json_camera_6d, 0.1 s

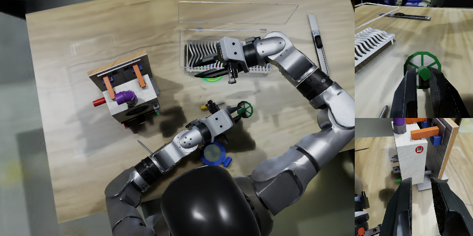R 48 -106 776, -92 22 31, -17 -97 18, 18. L 162 -16 888, 83 -44 34, 50 86 -10, 11. Camera 931, 0 -17 -99
{"right": {"position": [0.048, -0.106, 0.776], "rotation": [-0.344, -0.114, -0.932, -0.166, -0.970, 0.180], "gripper": 0.018}, "left": {"position": [0.162, -0.016, 0.888], "rotation": [0.247, -0.250, -0.936, 0.500, 0.860, -0.098], "gripper": 0.011}}

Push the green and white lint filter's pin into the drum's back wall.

{"right": {"position": [0.048, -0.106, 0.776], "rotation": [-0.345, -0.114, -0.932, -0.168, -0.969, 0.181], "gripper": 0.018}, "left": {"position": [0.154, -0.017, 0.876], "rotation": [0.255, -0.221, -0.941, 0.505, 0.861, -0.065], "gripper": 0.000}}
